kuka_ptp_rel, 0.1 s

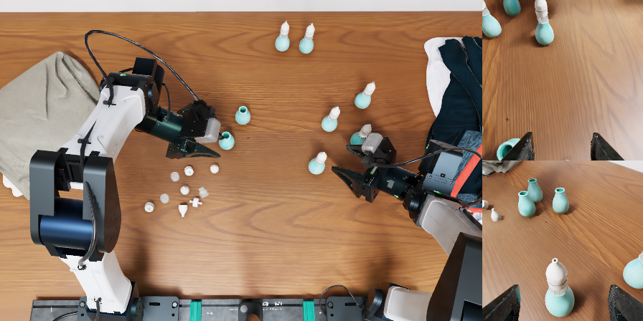R joints -18 86 28 4 -63 -46, 305 -191 114, 54 76 -38, 80 -60 -6, 59. L joints -6 113 79 -63 55 97, 325 74 139, -14 -80 -58, -98 18 -1, 38. Camera 24 30 908, 33 -1 -94, 0 -100 1

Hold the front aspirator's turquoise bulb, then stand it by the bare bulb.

R: PTP_REL {A1 -0.77, A2 1.97, A3 -0.92, A4 1.66, A5 -0.38, A6 -1.49}
R: GRIP(59.7)
L: PTP_REL {A1 -0.04, A2 0.03, A3 -0.04, A4 0.10, A5 0.00, A6 -0.04}
L: GRIP(38.7)
